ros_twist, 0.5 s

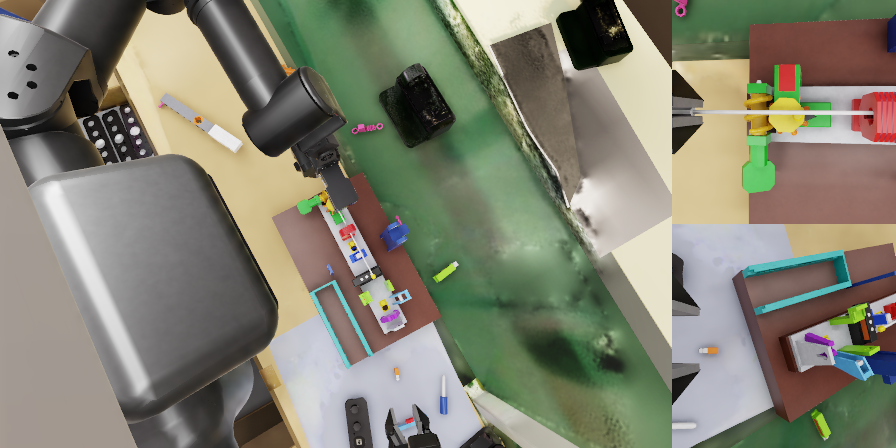R 199 -329 150, 21 55 -81, 94 -35 0, 37. L 285 187 145, 0 2 -100, -100 2 0, 7. Camera 192 -67 973, 8 16 -98, 88 -48 0

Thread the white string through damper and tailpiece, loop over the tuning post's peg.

right_twist: {linear: {x: 0.000, y: 0.000, z: 0.000}, angular: {x: 0.00, y: 0.00, z: 0.00}}
right_gripper: {position: 0.037}
left_twist: {linear: {x: -0.004, y: -0.109, z: 0.000}, angular: {x: 0.00, y: 0.00, z: 0.00}}
left_gripper: {position: 0.000}
